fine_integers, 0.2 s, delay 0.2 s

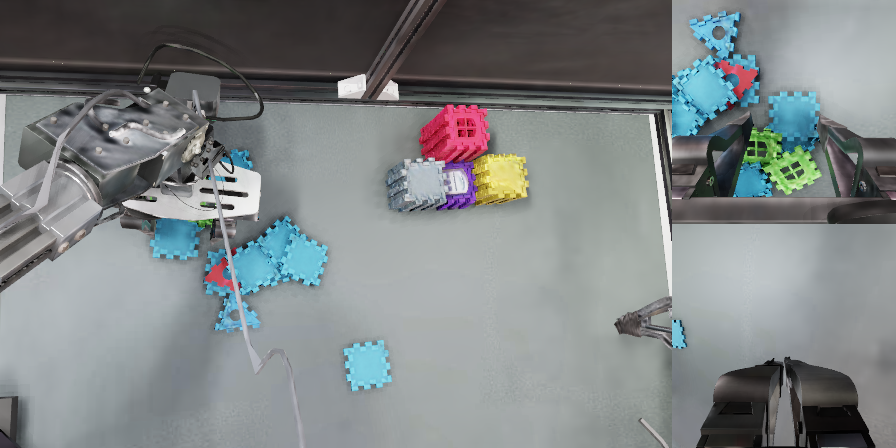R 133 -256 105, 8 43 -90, 2 -90 -43, 0. L 261 215 47, -19 0 -98, 11 99 -2, 54. Camera 144 192 713, 16 -20 -96, -5 -98 20
13286,-25559,10489,-26987,-61,-1130,0,26067,21516,4665,-1650,-29473,91,5426

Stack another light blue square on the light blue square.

13293,-25552,10508,-26983,-56,-1135,0,26096,21955,3777,-1484,-29422,-44,5520
